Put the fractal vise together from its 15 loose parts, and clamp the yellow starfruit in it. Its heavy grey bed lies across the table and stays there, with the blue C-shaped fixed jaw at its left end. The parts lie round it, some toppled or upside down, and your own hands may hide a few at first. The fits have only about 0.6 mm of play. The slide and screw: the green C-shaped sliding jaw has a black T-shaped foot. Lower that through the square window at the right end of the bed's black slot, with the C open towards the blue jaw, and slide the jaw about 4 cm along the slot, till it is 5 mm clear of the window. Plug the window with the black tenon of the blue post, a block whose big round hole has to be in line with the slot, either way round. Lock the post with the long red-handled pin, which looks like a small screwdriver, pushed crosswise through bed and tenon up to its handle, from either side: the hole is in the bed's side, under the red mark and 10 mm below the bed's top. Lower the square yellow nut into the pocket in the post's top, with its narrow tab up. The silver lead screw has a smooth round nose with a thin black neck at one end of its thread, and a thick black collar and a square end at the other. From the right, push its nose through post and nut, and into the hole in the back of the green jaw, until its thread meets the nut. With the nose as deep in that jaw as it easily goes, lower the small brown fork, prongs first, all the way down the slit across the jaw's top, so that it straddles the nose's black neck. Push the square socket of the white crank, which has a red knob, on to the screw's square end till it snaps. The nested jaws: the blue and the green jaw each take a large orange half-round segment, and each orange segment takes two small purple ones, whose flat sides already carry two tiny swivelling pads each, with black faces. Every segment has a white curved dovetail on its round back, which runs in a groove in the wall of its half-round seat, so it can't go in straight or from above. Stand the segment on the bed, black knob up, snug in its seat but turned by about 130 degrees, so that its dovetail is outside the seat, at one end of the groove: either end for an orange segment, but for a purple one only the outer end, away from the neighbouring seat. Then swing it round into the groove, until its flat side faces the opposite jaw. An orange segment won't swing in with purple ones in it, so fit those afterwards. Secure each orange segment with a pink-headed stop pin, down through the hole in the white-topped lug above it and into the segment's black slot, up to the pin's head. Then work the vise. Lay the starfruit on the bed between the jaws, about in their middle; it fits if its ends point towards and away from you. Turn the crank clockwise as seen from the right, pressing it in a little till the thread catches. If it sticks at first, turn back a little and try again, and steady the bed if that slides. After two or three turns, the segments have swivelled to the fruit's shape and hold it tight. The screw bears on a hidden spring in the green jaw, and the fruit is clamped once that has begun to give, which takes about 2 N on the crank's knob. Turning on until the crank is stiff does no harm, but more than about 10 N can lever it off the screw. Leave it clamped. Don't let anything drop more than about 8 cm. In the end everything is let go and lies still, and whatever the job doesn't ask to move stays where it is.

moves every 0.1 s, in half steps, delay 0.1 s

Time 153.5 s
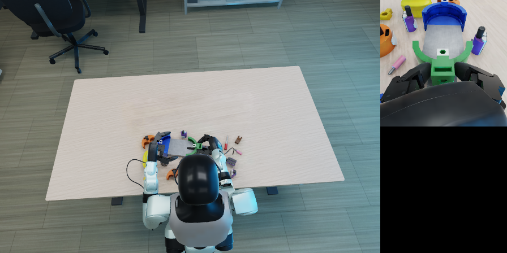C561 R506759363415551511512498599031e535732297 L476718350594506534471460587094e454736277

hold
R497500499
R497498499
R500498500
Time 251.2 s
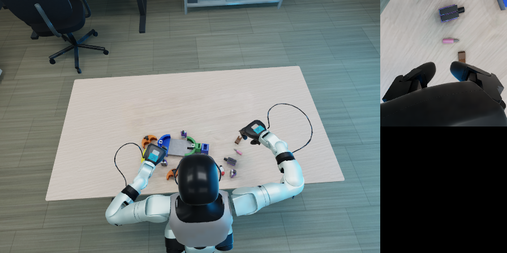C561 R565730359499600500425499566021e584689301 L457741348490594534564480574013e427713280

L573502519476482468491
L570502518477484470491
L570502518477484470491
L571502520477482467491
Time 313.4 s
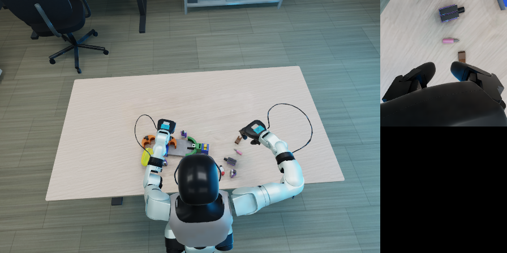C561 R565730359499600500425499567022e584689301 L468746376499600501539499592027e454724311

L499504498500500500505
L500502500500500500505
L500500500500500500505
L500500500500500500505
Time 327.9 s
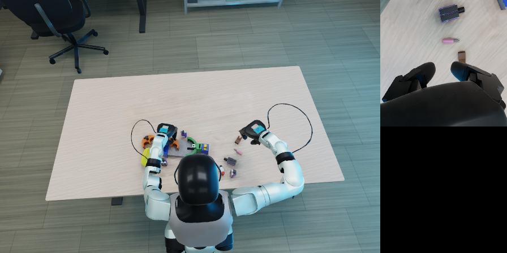C561 R565730359499600500425499567023e584689301 L471754374516598493547499589013e453725310

L499502494498536497491
L497504495499532498491
L495504496499528498491
L497502495498516497491
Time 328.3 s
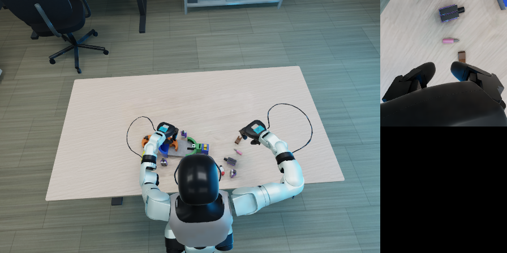C561 R565730359499600500425499567023e584689301 L470754373514598490563499578013e450721313

L497504495496506498491
L498502497
L498502497
L498502497
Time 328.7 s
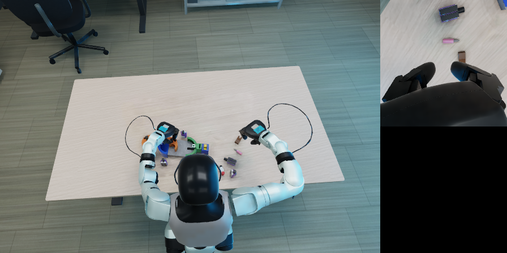C561 R565730359499600500425499567023e584689301 L470754373514598489567499574013e450719314

L498502497
hold
hold
hold
L494504501494500499491
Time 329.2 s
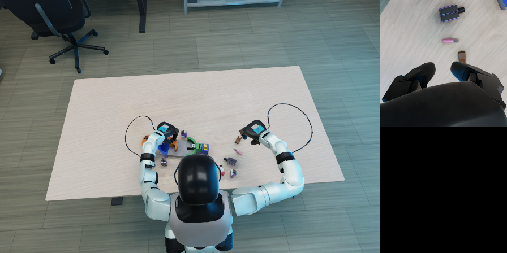C561 R565730359499600500425499567023e584689301 L470754373515598489567499575013e450719314

L489506502492500498491
L489506502493500500491
L489506502
L491506501
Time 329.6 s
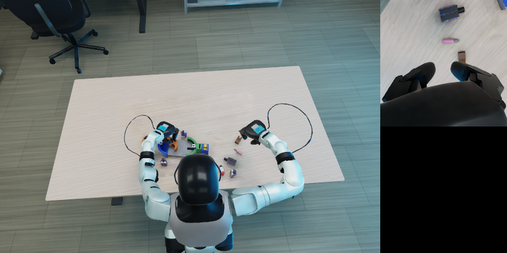C561 R565730359499600500425499567023e584689301 L470754373516598485568500573013e450717316

L491504501
L489504502498488501491
L488504503498478501491
L487504506498470501491
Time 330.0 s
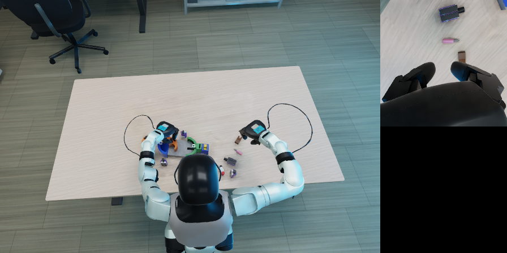C561 R565730359499600500425499567023e584689301 L470754374517598486567500574013e450718316

L489504505498470501491
L488504503499470503491
L488502503499470503491
L486502504499470503491
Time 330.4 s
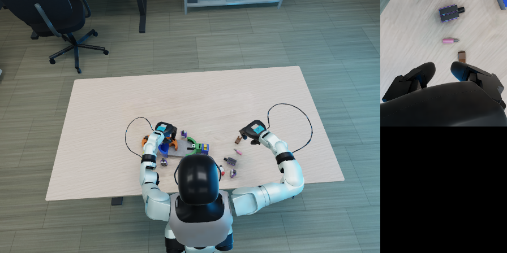C561 R565730359499600500425499567023e584689301 L469754374520597488554499584013e451721313

L486502504498470504491
L485504502498470504491
L485504502499470503491
L482502502500472504491
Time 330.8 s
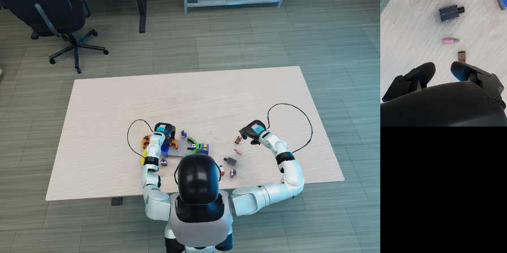C561 R565730359499600500425499567023e584689301 L469754374522597490541500591013e453724311

L484502501499474506491
L484502501498470504491
L484502501499464503491
L481504500499460503491
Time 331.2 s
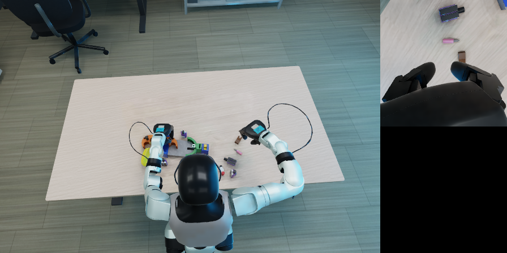C561 R565730359499600500425499567023e584689301 L468754375523597493527500596013e455726310

L481504500500460504491
L480504498499460506491
L480504498498460504491
L481504495498460504491
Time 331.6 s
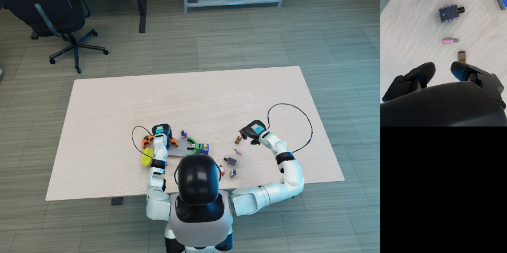C561 R565730359499600500425499567023e584689301 L466754375525597498506500600013e458727309

L481504495498458504491
L485502495499470506491
L486500497499482506490
L500500500500500500490
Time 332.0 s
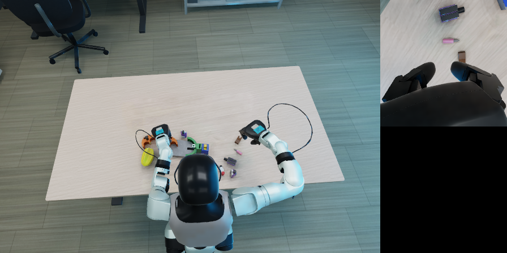C561 R565730359499600500425499567023e584689301 L466754375525597502490501599014e462728309

hold
hold
hold
hold
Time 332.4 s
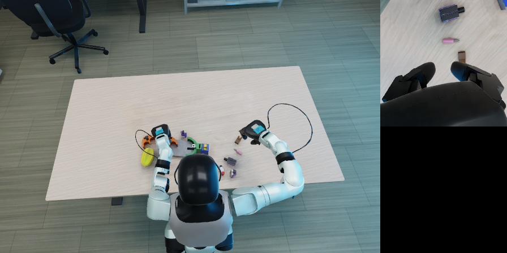C561 R565730359499600500425499567023e584689301 L466754375526597502490501599013e462728309

hold
L492500498500510507491
L487500498500522514491
L489500497498524513491
L492500498500526507491
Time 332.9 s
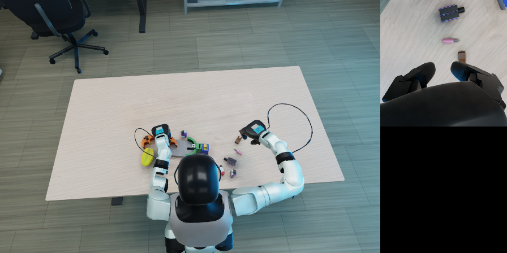C561 R565730359499600500425499567023e584689301 L466754375522598499498501600013e460728309

L500500500500532504490
L502500499499538503490
L506502499498540501491
L506500499498540501491
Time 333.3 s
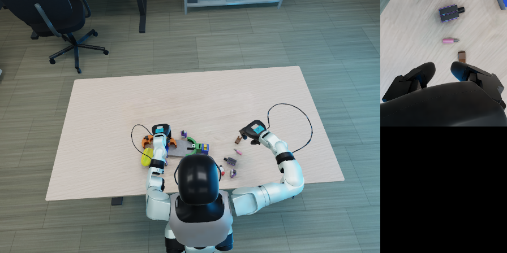C561 R565730359499600500425499567023e584689301 L465754375519598496516501599013e456726309

L511500498500542500491
L510500496500542500490
L514500496499544498490
L517502494497544499490
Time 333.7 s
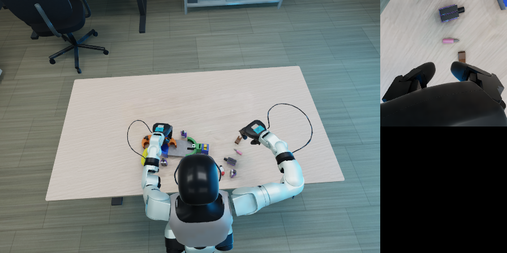C561 R565730359499600500425499567023e584689301 L465754375516598492538502593014e452724311

L517502494497544499490
L519502493498544497490
L520504490498542497490
L520504490497530495491
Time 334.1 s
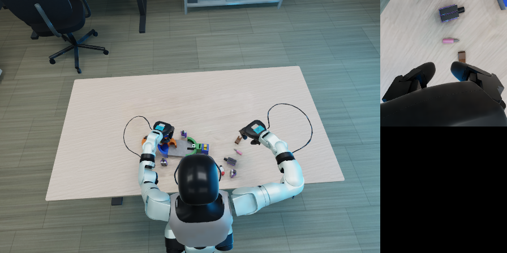C561 R565730359499600500425499567023e584689301 L465754375512599488557503582013e450719314

L518504491497520495491
L519502493497512495491
L517500494498510497491
L517500494498500497491
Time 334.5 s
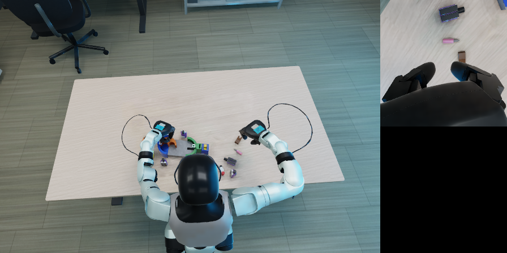C561 R565730359499600500425499567023e584689301 L465754375512599487562503578013e449717315

L516500495500490496491
L514500496500482496491
L511502495499480494491
L508500497498480497491
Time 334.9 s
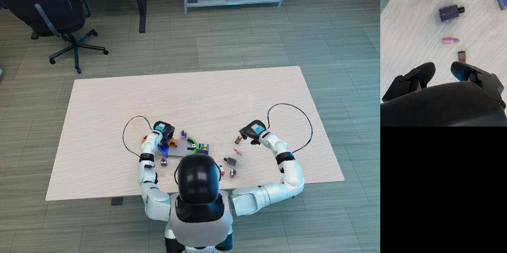C561 R565730359499600500425499567023e584689301 L466754375513599490555501583013e450719314

L505500497498478497491
L504502495496478498491
L501502497496476498491
L498502497496476498491
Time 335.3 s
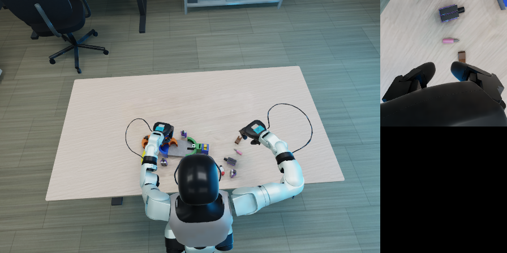C561 R565730359499600500425499567023e584689301 L466754375516598492544500590013e451723311

L498500497499474498491
L496500498499476498491
L496500498497478499491
L494500499497474499491
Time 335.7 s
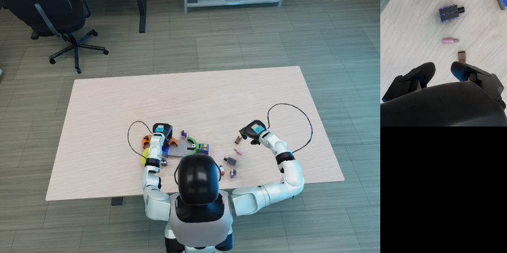C561 R565730359499600500425499567023e584689301 L466754375518598494531500595013e453725310

L492500498499468498491
L490500499500464500491
L489500497500462500491
L487500498500462500491
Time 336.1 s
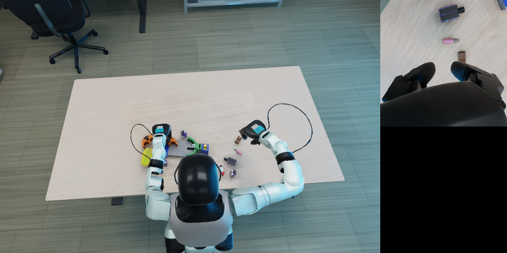C561 R565730359499600500425499567023e584689301 L465754375520598497515500599013e456727309

L485500498500460500491
L482500497498460501491
L481500495498458501491
L482500497499470503491
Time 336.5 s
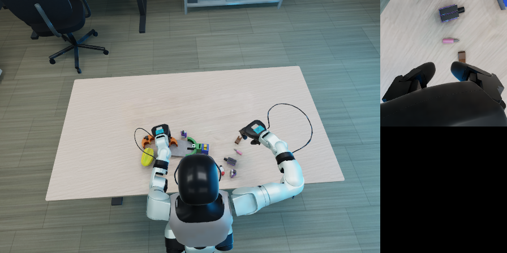C561 R565730359499600500425499567023e584689301 L465754375521598501495500600013e460728309

L500500500500500500491
L500500500500500500491
hold
hold
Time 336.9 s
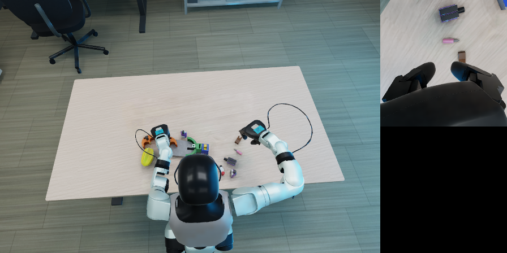C561 R565730359499600500425499567023e584689301 L465754375521598502489501599013e461728309

hold
hold
L500500500500498500517
L500500500500500500517
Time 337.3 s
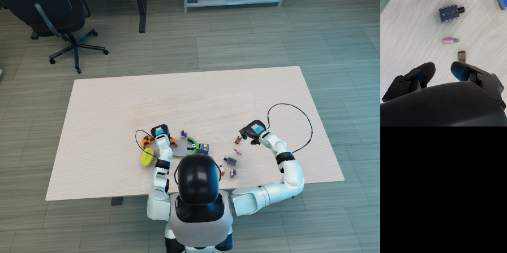C561 R565730359499600500425499567023e584689301 L465754375522598502488501599013e461728309

L502500499500500500513
L504498502501500502509
L502496503503500501507
L502494503503500501506
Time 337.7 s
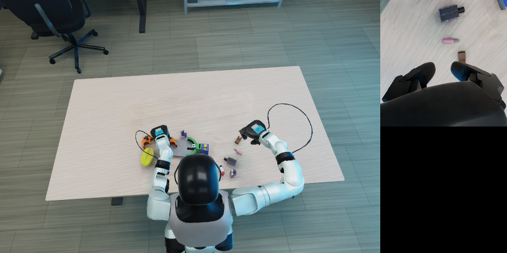C561 R565730359499600500425499567023e584689301 L464755374522598501487502599018e461728309

L503494505503502501506
L502494503503502501505
L502494503503502501505
L500494504503500501505
L499496503503500501505
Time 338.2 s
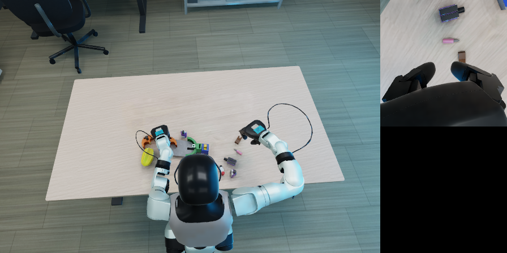C561 R565730359499600500425499567023e584689301 L465755374522598501487502599019e462728309

L499498503503500501505
L499498503500500500505
L500500500500500500505
L500500500500500500505
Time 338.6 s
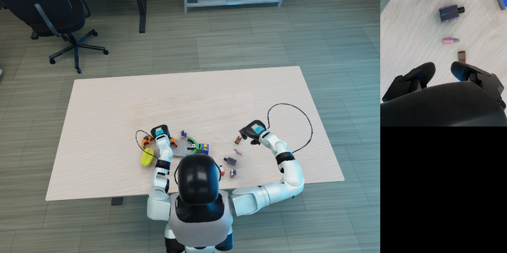C561 R565730359499600500425499567023e584689301 L465754374521598502487501599019e462728309

L499502498500500500505
L499502498500500500505
L499496498500500500505
L497488499500500500505
L495476496499504503505
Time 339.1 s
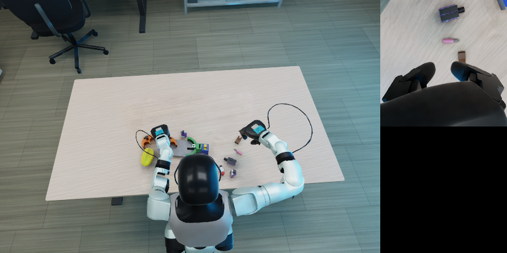C561 R565730359499600500425499567023e584689301 L465754374522598502488500599019e461728309

L493468497500508504505
L500466496506518510479
L506474491507528515479
L510482489509534518486
